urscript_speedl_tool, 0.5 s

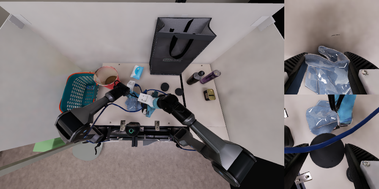R 26 558 95, -37 92 13, 35 1 94, 73. L -77 662 181, 15 98 11, 95 -12 -30, 70. Camera 690, 0 96 28, 100 0 0

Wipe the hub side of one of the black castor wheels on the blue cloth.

speedl(in_tool([0.000, 0.000, 0.000, 0.00, 0.00, 0.00]), a=5) # right
rq_move(106) # right
speedl(in_tool([-0.001, 0.000, 0.000, 0.00, 0.00, 0.00]), a=5) # left
rq_move(0) # left
